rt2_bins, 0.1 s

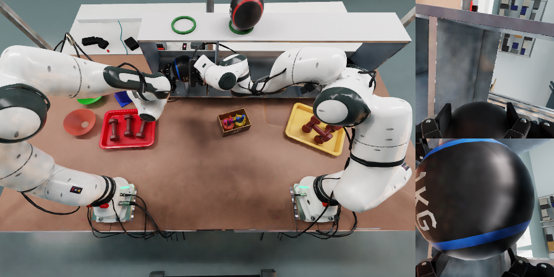R 629 84 237, 73 41 -55, 61 -4 79, 77. L 613 218 241, 96 -17 -22, 25 18 95, 77. Camera -46 20 935, 35 1 -94, 0 -100 -1

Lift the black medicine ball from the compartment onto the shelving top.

0 128 128 129 128 128 127 59 128 129 129 128 128 128 59
